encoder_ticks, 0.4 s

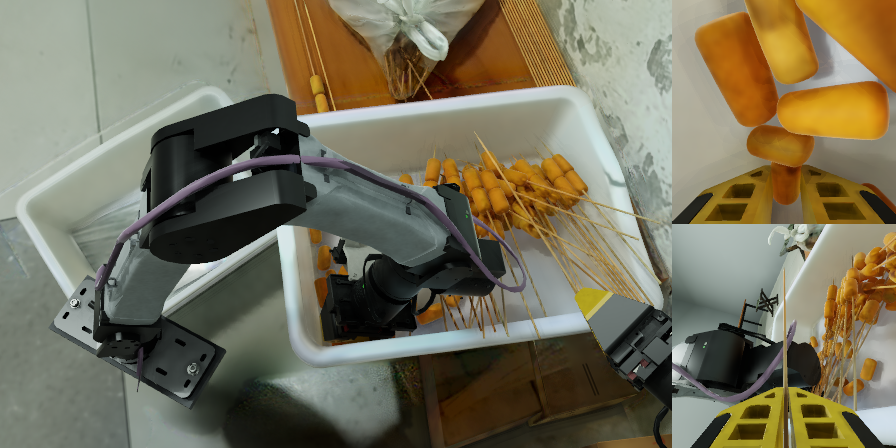R joints 8 52 15 18 -57 52, 223 -136 187, 39 91 -17, 29 -30 -91, 2. L joints -56 117 72 -70 8 -89, 123 85 18, -35 27 -89, 49 -76 -43, 15. Camera -78 -16 802, 38 21 -90, 47 -88 0
2142,2645,2224,2258,1397,2638,2,1414,3383,2869,1248,2140,1039,15

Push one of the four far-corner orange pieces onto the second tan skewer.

2142,2645,2224,2258,1397,2638,1,1423,3322,2875,1251,2141,1038,11
